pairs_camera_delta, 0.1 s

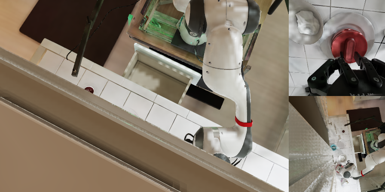R 197 324 1364, -6 35 93, 93 36 -8, 36. Camera 1516, 0 -22 -98

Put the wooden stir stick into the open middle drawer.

position x=-43 y=-15 z=-9 rotation rx=+0.4 ry=+0.0 rz=-3.0 grip=-7
